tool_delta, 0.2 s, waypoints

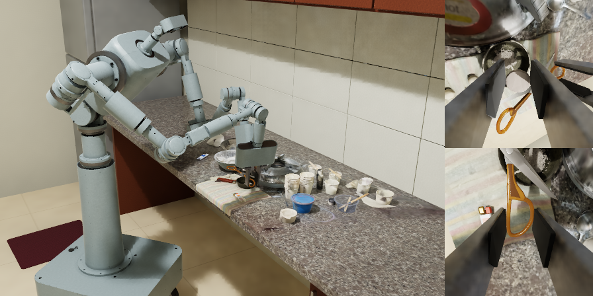R 115 779 1750, -8 97 24, 95 1 31, 31. L 108 758 1846, 10 94 -33, 28 -35 -90, 29. Camera 845, 0 34 94, 100 0 0

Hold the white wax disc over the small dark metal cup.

R490505500501500496490 L496502500500500501493
